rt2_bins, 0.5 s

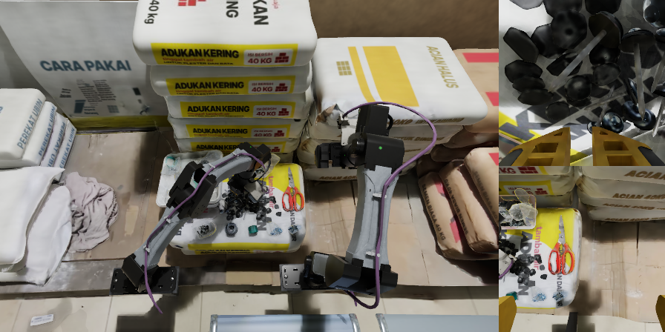R 273 -316 381, 47 -2 -88, 0 -100 2, 93. L 335 -29 37, -3 20 -98, -79 59 14, 10. Camera -113 -43 1036, 48 -3 -88, -2 -100 2

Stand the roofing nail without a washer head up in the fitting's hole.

0 128 128 128 128 128 128 0 131 130 133 129 133 109 230
